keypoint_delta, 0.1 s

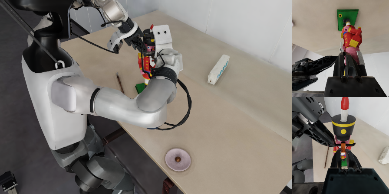R 31 406 649, -24 44 87, 96 -1 27, 10. L -6 408 667, 49 86 13, -26 1 96, 6. Camera 624, 0 69 73, 100 0 0

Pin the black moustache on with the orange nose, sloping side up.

R499501507509500502489500497 L500500500501500495499500505
